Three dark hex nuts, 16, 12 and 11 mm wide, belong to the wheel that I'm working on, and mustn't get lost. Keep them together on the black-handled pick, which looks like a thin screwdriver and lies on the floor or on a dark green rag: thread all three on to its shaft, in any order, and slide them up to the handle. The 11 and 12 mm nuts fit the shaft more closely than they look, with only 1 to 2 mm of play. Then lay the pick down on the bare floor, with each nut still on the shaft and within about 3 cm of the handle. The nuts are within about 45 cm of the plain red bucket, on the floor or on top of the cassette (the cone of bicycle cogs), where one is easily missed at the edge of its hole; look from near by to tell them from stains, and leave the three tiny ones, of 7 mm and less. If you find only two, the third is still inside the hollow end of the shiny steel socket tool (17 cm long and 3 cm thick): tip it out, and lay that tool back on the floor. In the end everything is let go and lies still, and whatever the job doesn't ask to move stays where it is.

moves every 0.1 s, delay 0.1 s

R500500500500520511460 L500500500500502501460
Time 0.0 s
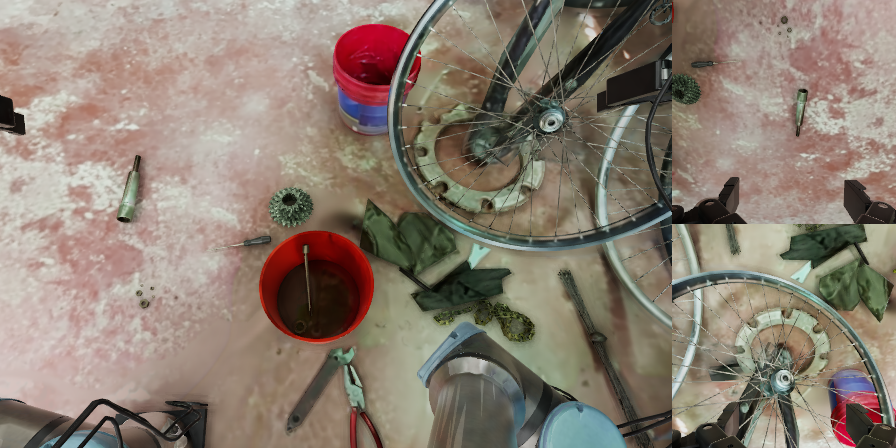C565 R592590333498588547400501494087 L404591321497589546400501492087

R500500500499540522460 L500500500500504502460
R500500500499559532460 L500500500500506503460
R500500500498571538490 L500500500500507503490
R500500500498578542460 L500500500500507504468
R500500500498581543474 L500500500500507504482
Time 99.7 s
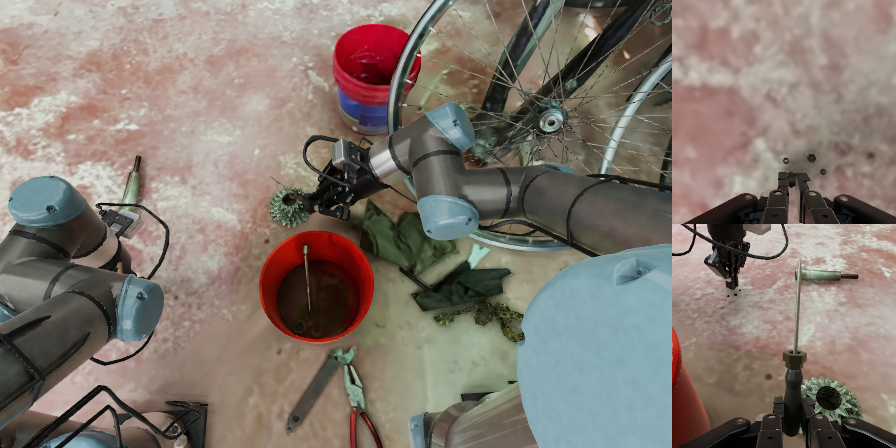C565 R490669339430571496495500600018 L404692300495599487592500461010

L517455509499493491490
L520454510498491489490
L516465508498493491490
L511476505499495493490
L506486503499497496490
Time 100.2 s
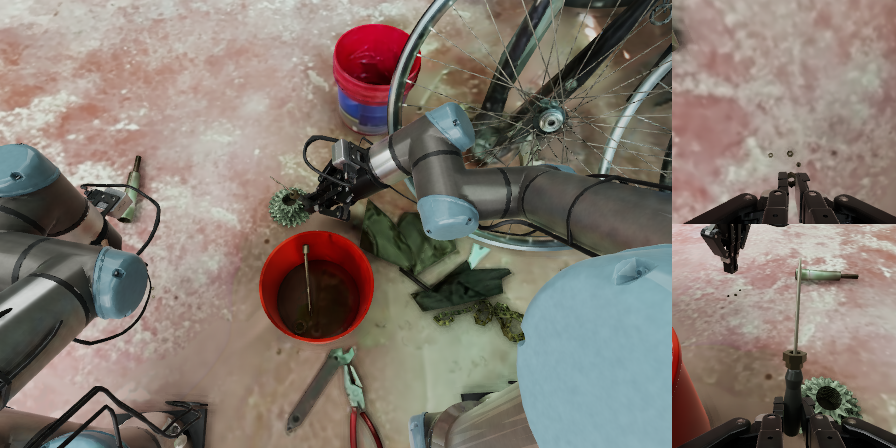C565 R490669339430571496495500600018 L409679303503599486594492467010

L502493501
L501497501
hold
hold
hold
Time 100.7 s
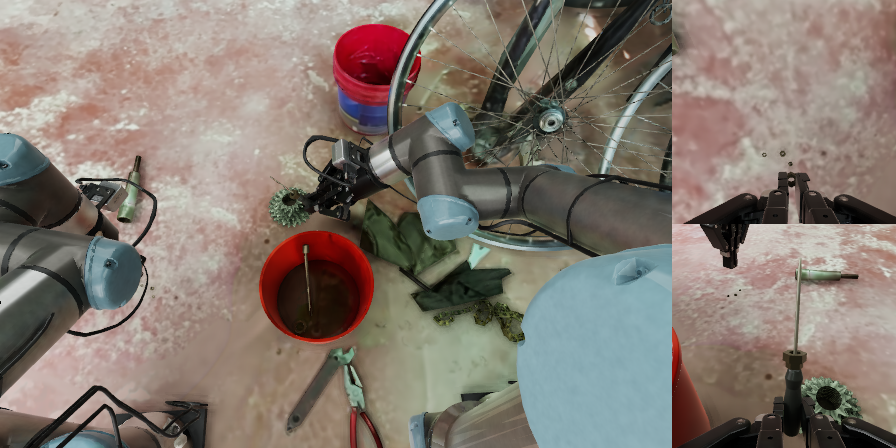C565 R490669339430571496495500600018 L410676304507599485594489469010

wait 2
L507497506501499499490
L529486522502494494490
L561469545503488487490
L597449566502482479490
L586454557501484481490
L608440564499482477490
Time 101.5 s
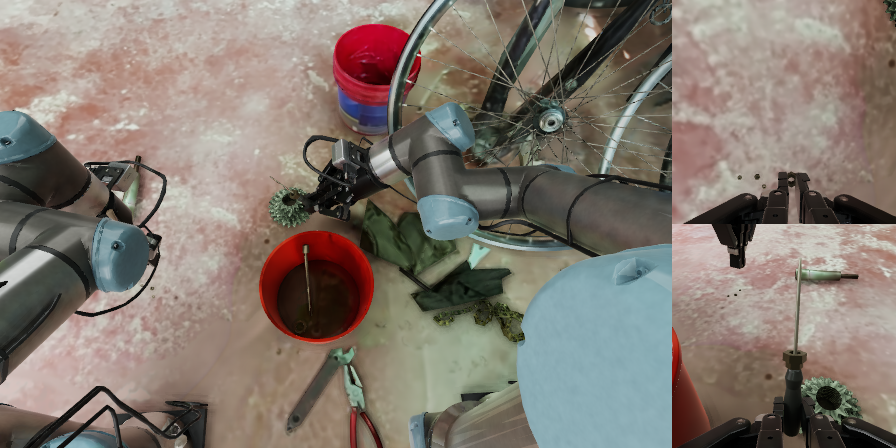C565 R490669339430571496495500600018 L422670313517598488595481477010

L582453546498487482490
L601440550496485478490
L612431549493485476490
L591443538494488481490
L590442533492490481490
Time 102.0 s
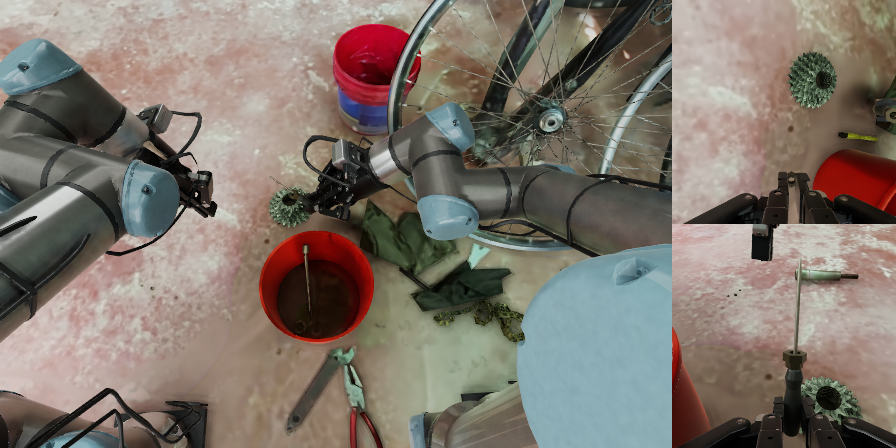C565 R490669339430571496495500600018 L448655328538592491592462492010

L572452524493492485490
L551466516495495489490
L533478509497497493490
L518488505498499496490
L509494502
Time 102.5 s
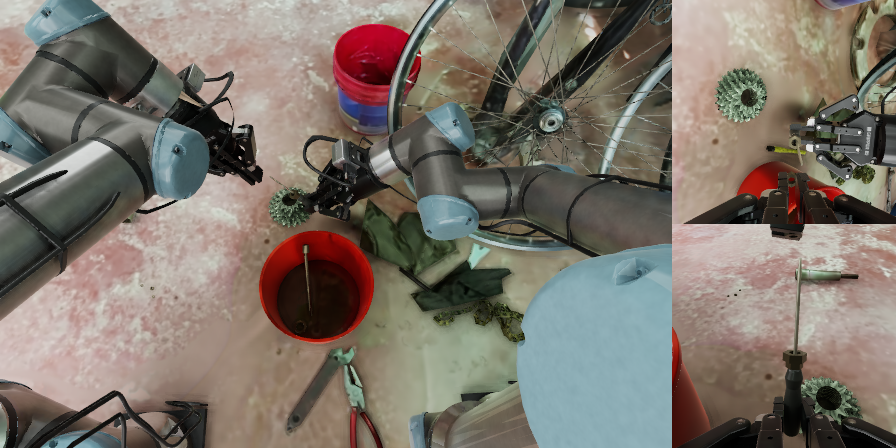C565 R490669339430571496495500600018 L471640336554584489584446504010

L505497501
L502498500
hold
hold
hold
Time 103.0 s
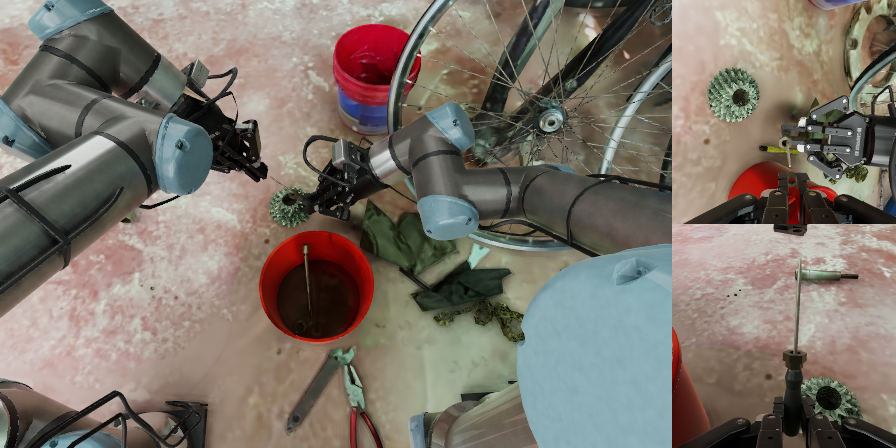C565 R490669339430571496495500600018 L473639337555583488584445504010

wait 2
L501503501
L504508503499501501490
L506511504498501501490
L505510503
L504507503
L502504502
L501502501
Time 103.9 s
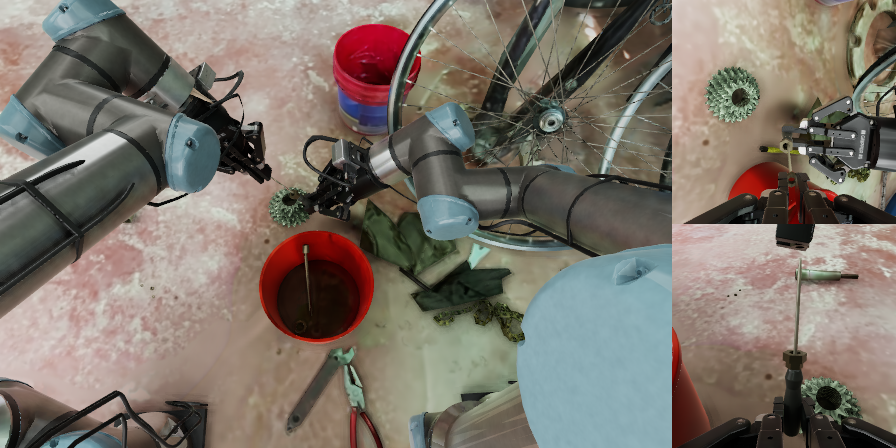C565 R490669339430571496495500600018 L474641338554583486584446504010

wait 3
L500501501
L501501500
hold
L501501500
L501502500
L501502500
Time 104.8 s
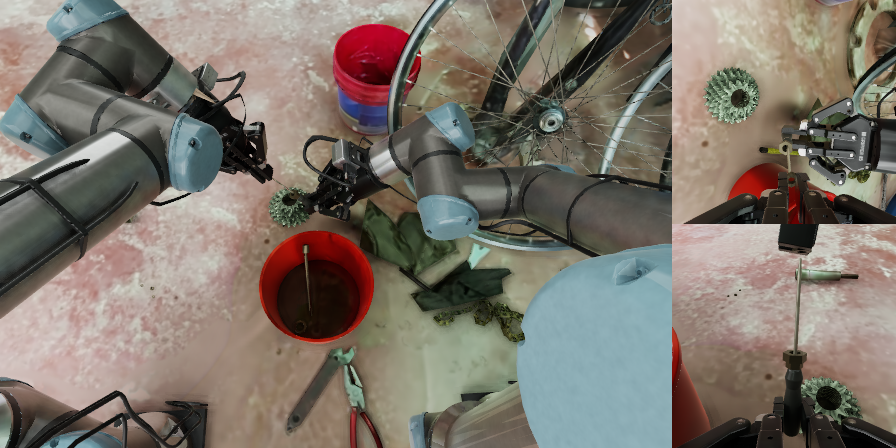C565 R490669339430571496495500600018 L475641338554583486584446504010

L501503499
L501503499
L501503499
L501502499
L501503499
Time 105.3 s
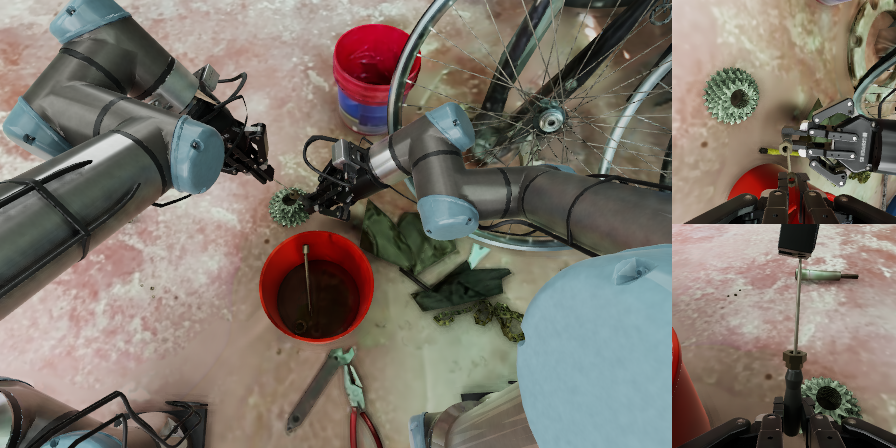C565 R490669339430571496495500600018 L475642338554583486584446504010

L501503499
L501503500
L501503500
L502504500
L502504499
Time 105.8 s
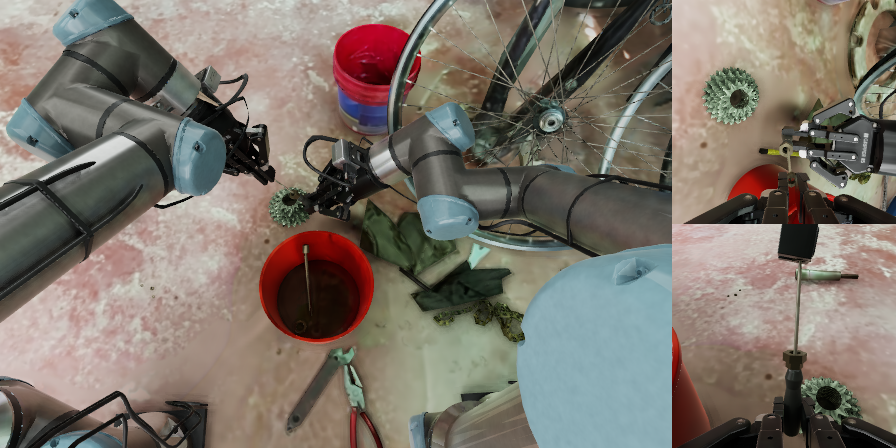C565 R490669339430571496495500600018 L476643338554583486584446504010

L502504499
L501503499
hold
hold
hold
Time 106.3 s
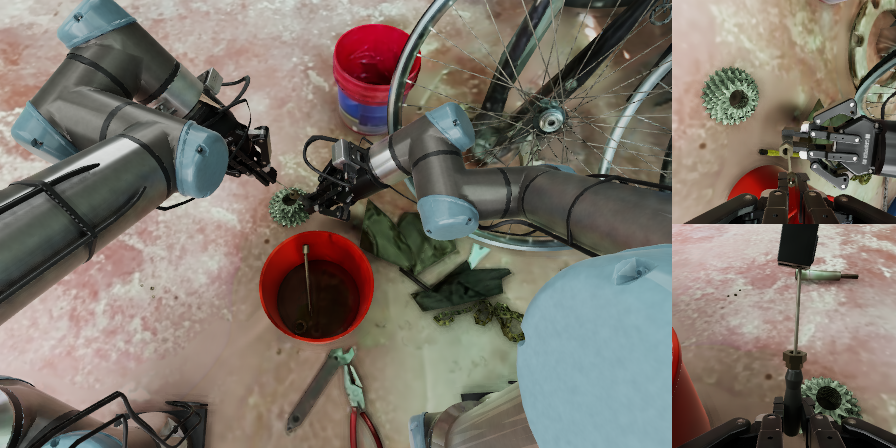C565 R490669339430571496495500600018 L476644338554583486584446504010

hold
L503505500
L506510500
L510514500
L512518500
L512518500
L512519500
L512519500
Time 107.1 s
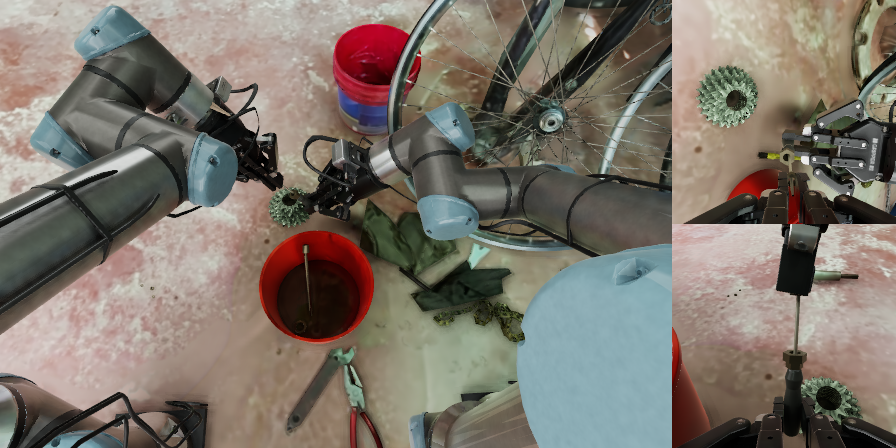C565 R490669339430571496495500600018 L479648338554583486584446504010

L512520500
L513520500
L512519500
L509514500
L506509500
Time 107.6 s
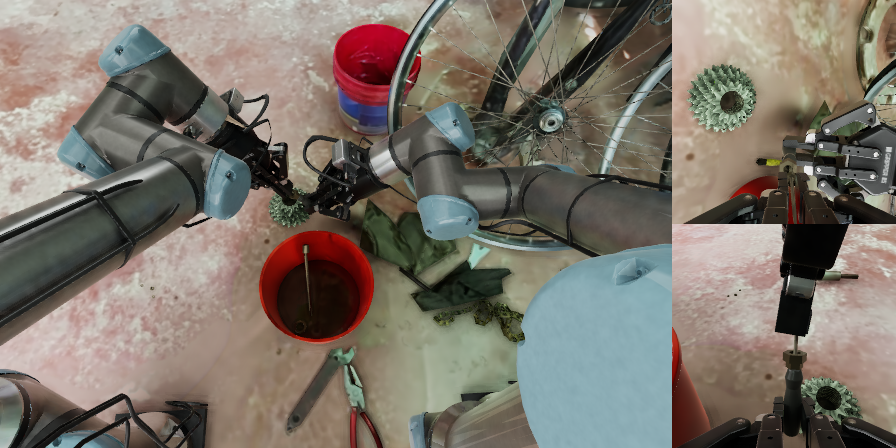C565 R490669339430571496495500600018 L483654338554583486584446504010

L503505500500500500515
L502502500500500500515
L501501500500500500515
L500500500500500500515
L500499500500500500506
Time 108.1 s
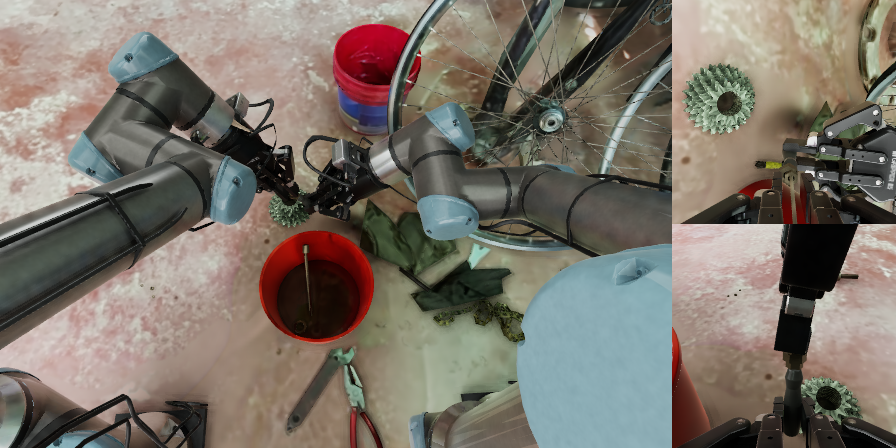C565 R490669339430571496495500600018 L484656338554583486584446504022

hold
hold
hold
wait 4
L488482501
L477465501
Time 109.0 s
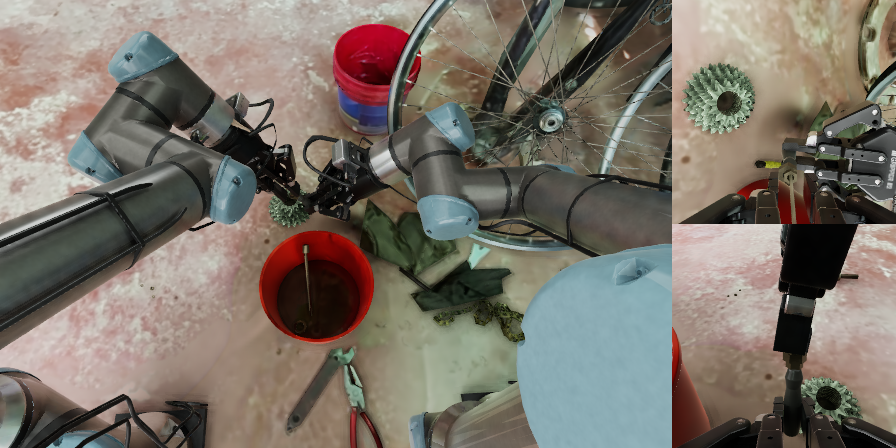C565 R490669339430571496495500600018 L484656338554583486584446504025

L466448501
L460437500
L468449500
L477464499
L487480499
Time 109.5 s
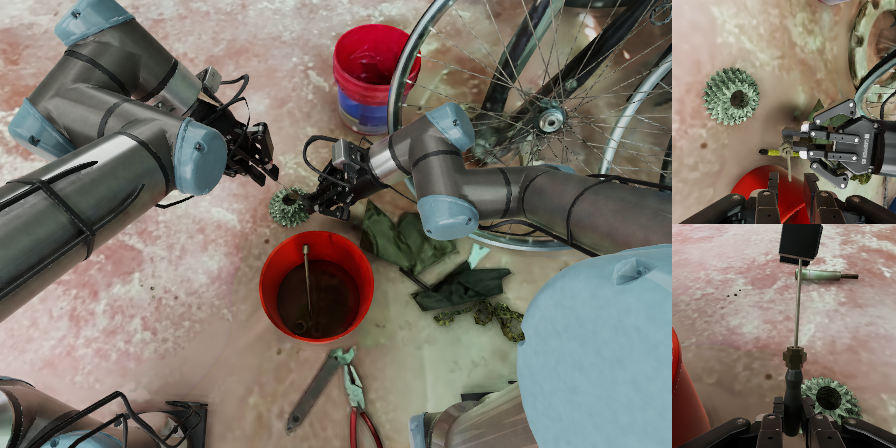C565 R490669339430571496495500600018 L475642338554583486584446504025

L494490499
L497496499
hold
hold
hold
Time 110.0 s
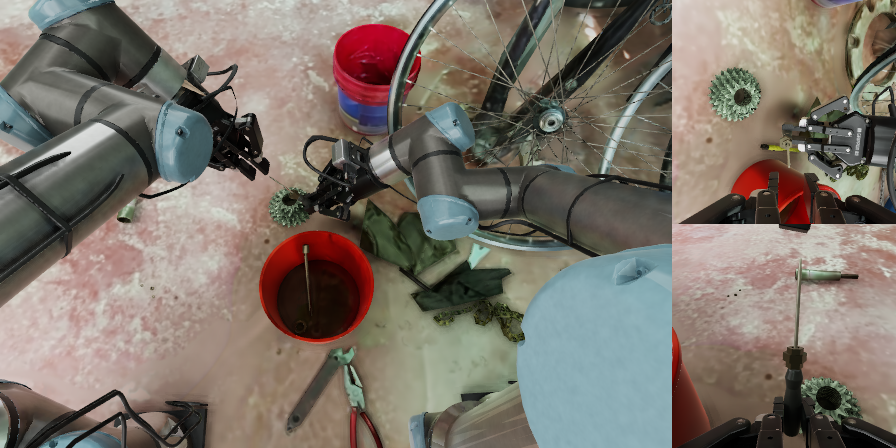C565 R490669339430571496495500600018 L472638338554583486584446504025

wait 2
L489487514502496500500
L460456542506488499500
L429424565510480498500
L433431558509482498500
L432431552508482498500
L452453533506488499500
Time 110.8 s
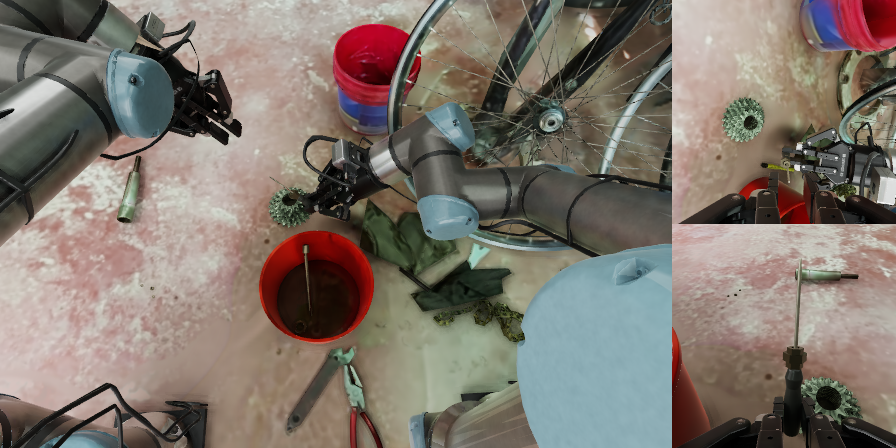C565 R490669339430571496495500600018 L460625350556583498582444511025

L468469520504492499500
L482483510502496500500
L491491505
L496496502
L498498501
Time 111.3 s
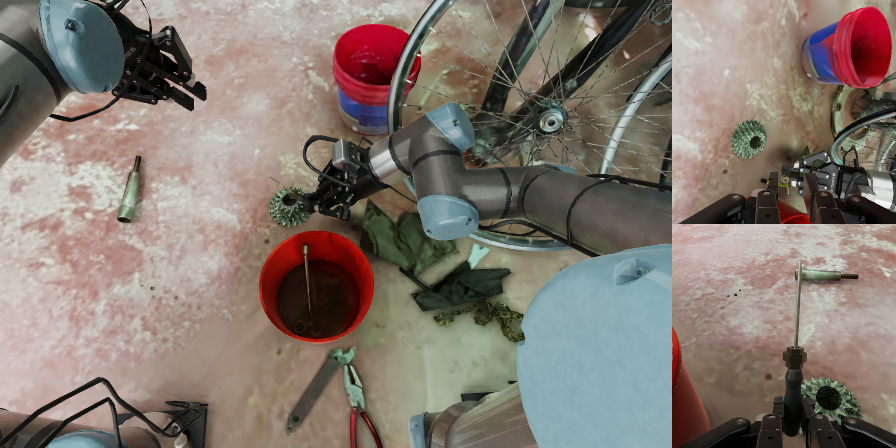C565 R490669339430571496495500600018 L451615356557582506581443516025

hold
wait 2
R497502499502497498490
R491508498505491491490
R482515496509481483490
R473521495515471474490
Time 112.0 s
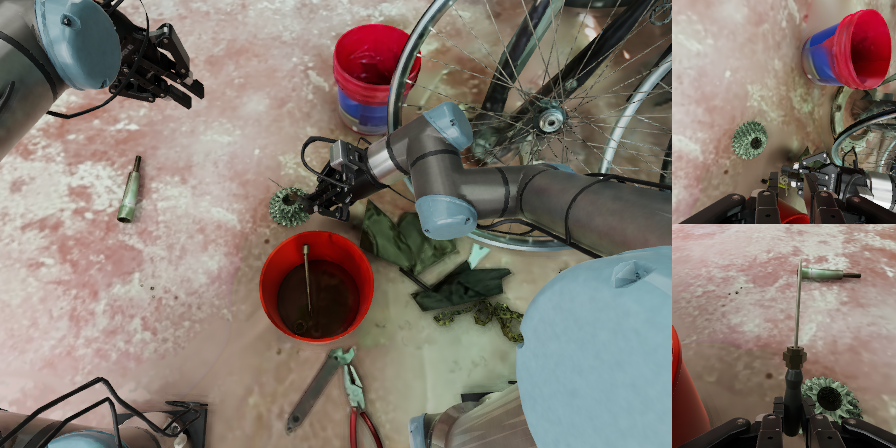C565 R490670339432573495492499600018 L450615356556582506581443516025

R464522494519462468490
R458519495523457464490
R456512496524455464490
R458505497523459467490
R465500498518467475490
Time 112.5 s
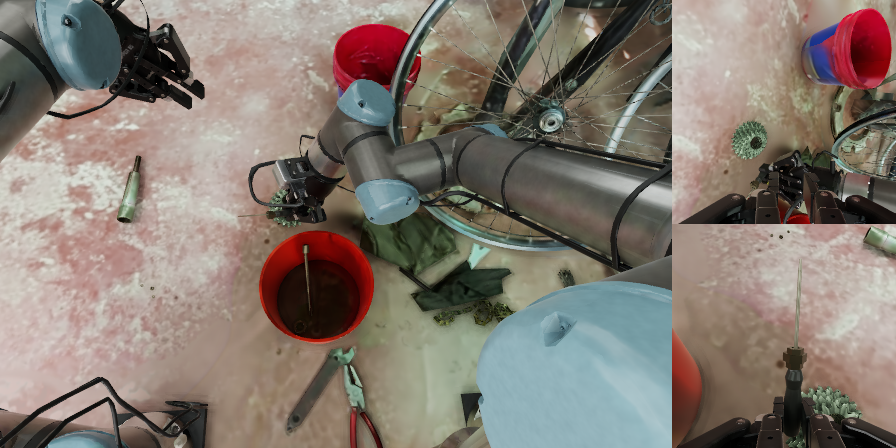C565 R479676337462592491454489588018 L450615356556582506581443516025

R476498499513478483490
R485498500508487490490
R492499500504493495490
R496500500502497498490
R498500500
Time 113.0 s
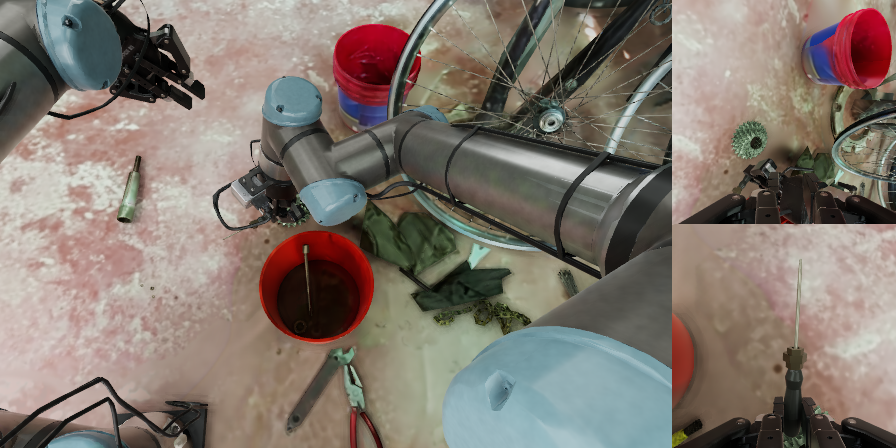C565 R472676337480598497433488573018 L450615356556582506581443516025

hold
R494505501501497497490
R479516502505489491490
R460530501510480483490
R442542498515472476490
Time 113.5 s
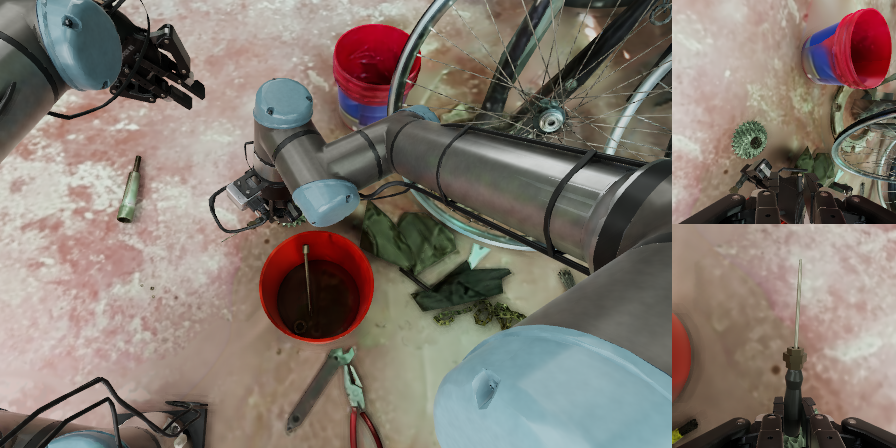C565 R470677337483599499430489570018 L450615356556582506581443516025

R432546495517469474490
R438540493516472477490
R454528494512480484490
R471517496507488490490
R485509498504494495490
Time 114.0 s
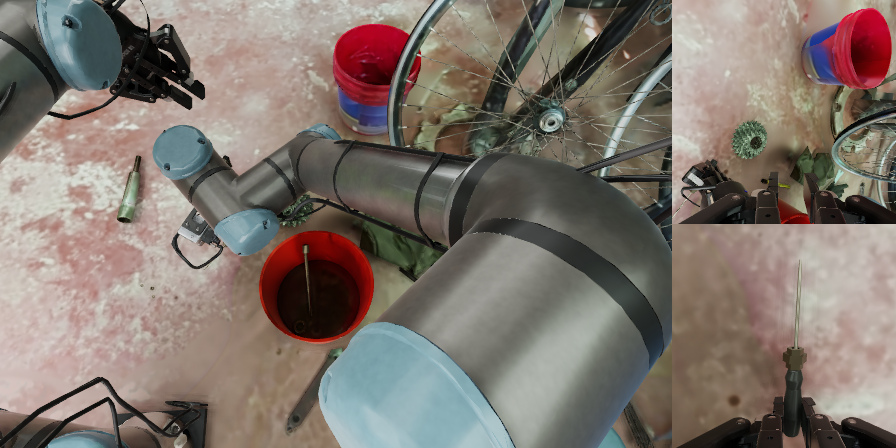C565 R453689336505599512412499547018 L450615356556582506581443516025

R493505499502497498490
R497503499
hold
hold
hold
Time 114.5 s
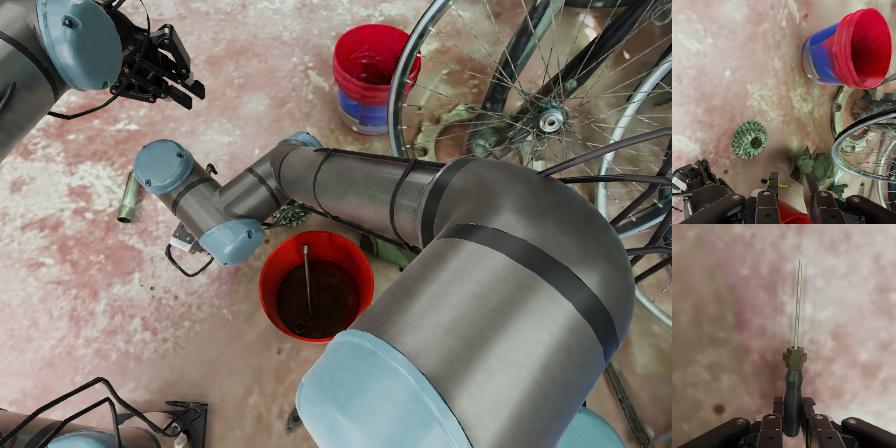C565 R450691335507599515410500543018 L450615356556582506581443516025

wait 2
R501501500
R501502500
R501503500
R501504500
R501504500
R501504500
R501504500
R501503500
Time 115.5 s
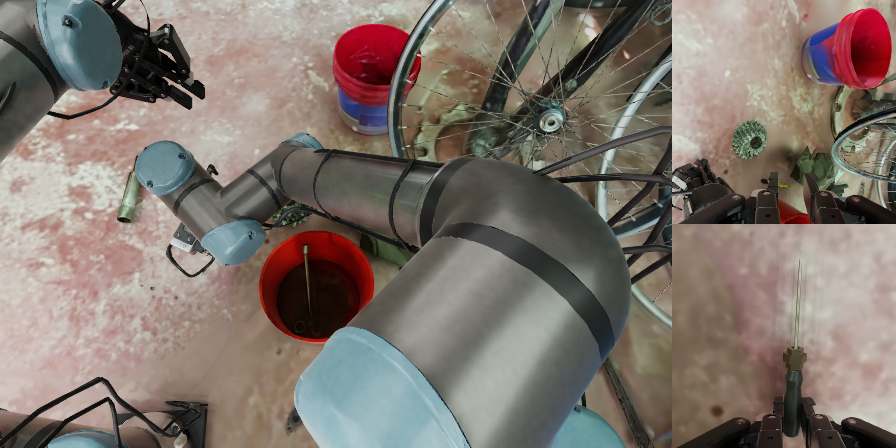C565 R450691335507599515410500543018 L450615356556582506581443516025

R500503500
R500503499
R500503499
R500503499
R500503499
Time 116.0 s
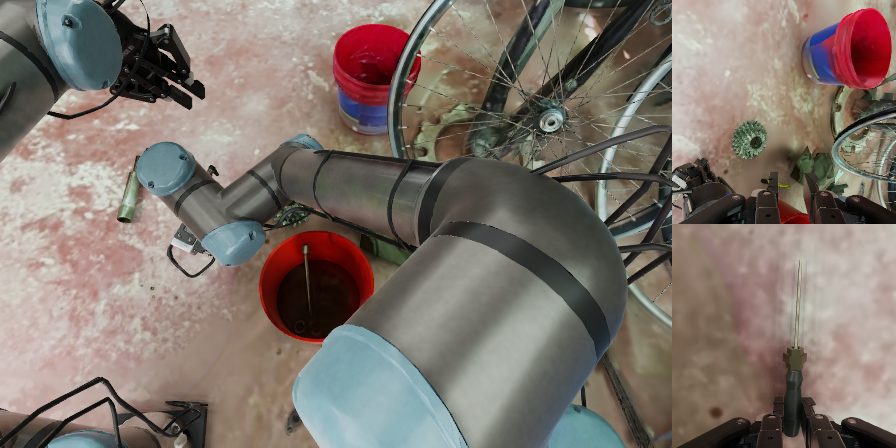C565 R450692336507599515410500543018 L450615356556582506581443516025

R500503499
R500503499
R500502500
R500502500
hold
